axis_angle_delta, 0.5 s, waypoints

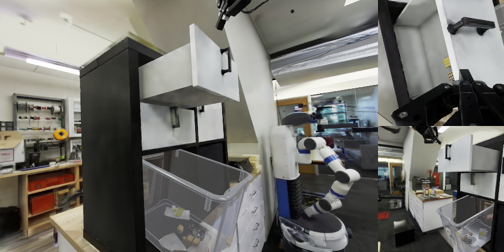R 527 100 709, 70 -37 -61, -56 25 -79, 0. Camera 370 518 398, 57 -82 5, -82 -57 -6

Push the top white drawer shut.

position: 0.7 -1.0 -9.5; rotation: -0.12 -0.81 -0.58 11.3; gripper: 0.0
